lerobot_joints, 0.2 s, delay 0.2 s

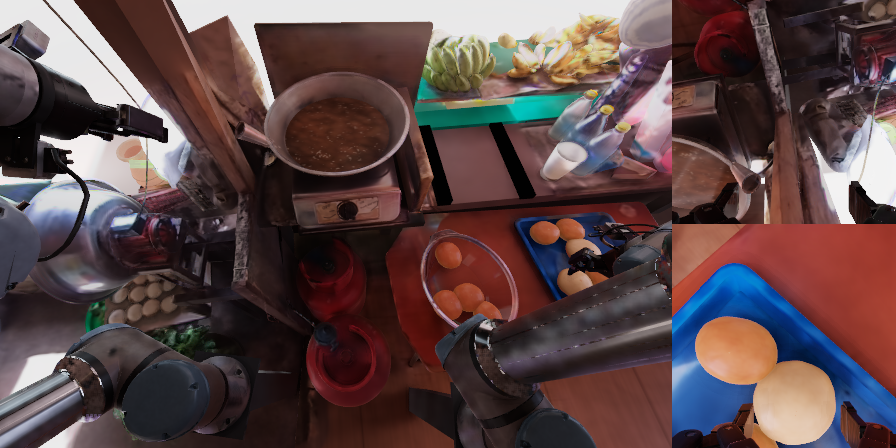R joints 34 -73 129 -145 -90 -25, 362 -593 69, 0 0 -100, 50 87 0, 72. L joints 73 -127 111 -103 -81 -15, 374 371 513, 49 1 -87, -1 100 1, 88. Camera 73 2 843, 45 9 -89, 11 -99 -5
{"right_j1.pos": 34.4, "right_j2.pos": -73.0, "right_j3.pos": 128.7, "right_j4.pos": -145.1, "right_j5.pos": -90.0, "right_j6.pos": -24.8, "right_grip.pos": 82, "left_j1.pos": 72.6, "left_j2.pos": -126.8, "left_j3.pos": 111.4, "left_j4.pos": -102.6, "left_j5.pos": -80.8, "left_j6.pos": -14.8, "left_grip.pos": 100}

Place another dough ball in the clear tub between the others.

{"right_j1.pos": 34.5, "right_j2.pos": -69.0, "right_j3.pos": 129.6, "right_j4.pos": -150.1, "right_j5.pos": -89.9, "right_j6.pos": -23.7, "right_grip.pos": 82, "left_j1.pos": 72.6, "left_j2.pos": -126.8, "left_j3.pos": 111.4, "left_j4.pos": -102.6, "left_j5.pos": -80.8, "left_j6.pos": -14.8, "left_grip.pos": 100}
